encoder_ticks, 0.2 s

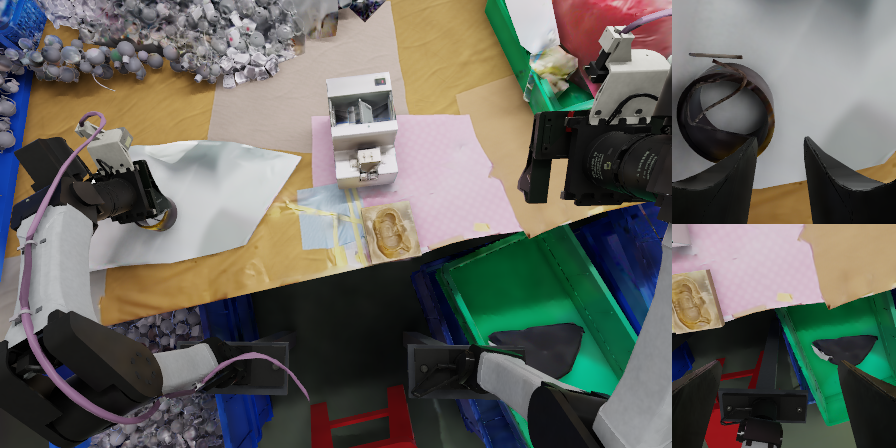R joints -10 86 111 -87 -6 -10, 278 -270 304, 47 2 -88, 3 -100 -1, 87. L joints 32 93 66 -41 18 19, 305 374 85, 46 -8 -88, 13 -98 15, 34. Camera 116 -3 780, 21 4 -98, 1 -100 -4
1930,3030,3314,1054,1983,1931,87,2414,3101,2794,1577,2253,2269,34

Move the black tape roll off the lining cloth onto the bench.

1930,3030,3314,1054,1983,1931,87,2412,3117,2770,1620,2251,2267,34
